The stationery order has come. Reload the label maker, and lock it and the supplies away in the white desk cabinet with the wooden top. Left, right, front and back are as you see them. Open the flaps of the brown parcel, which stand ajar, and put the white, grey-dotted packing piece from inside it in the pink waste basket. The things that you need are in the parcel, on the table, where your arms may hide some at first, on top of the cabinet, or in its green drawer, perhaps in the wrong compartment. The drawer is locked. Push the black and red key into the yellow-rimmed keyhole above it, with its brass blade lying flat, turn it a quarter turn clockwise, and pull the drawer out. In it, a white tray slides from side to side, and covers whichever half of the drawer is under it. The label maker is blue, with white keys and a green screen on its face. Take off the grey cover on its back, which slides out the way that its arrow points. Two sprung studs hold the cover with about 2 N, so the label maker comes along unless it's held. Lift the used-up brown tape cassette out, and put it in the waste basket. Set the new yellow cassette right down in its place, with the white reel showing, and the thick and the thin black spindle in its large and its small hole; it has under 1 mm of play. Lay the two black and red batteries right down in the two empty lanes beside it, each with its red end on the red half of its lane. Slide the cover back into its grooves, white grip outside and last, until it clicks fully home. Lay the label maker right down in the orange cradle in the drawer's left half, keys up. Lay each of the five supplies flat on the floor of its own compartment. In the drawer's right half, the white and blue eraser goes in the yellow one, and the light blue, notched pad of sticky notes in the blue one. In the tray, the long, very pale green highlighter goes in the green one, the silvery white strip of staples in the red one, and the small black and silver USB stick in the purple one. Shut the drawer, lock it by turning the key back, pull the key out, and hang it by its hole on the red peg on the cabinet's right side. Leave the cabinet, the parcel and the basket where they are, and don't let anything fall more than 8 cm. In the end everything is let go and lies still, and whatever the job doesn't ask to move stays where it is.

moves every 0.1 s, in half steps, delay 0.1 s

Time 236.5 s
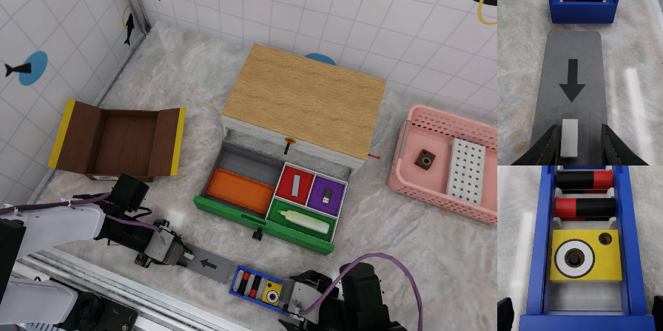C567 R520682252434571522532500595085 L466684271577556469465497406027

L507500508
L506500506
L506500504
L505500502
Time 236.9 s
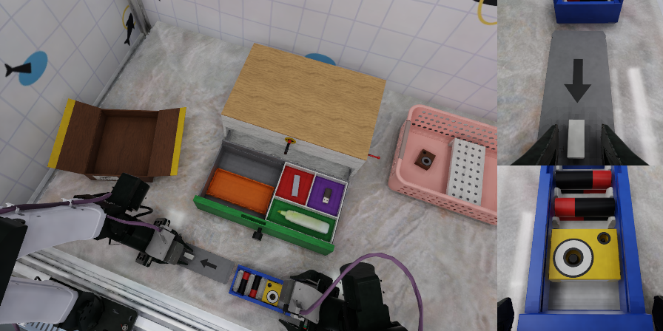C567 R520682252434571522532500595085 L466684272577556471465499406027

hold
hold
hold
hold
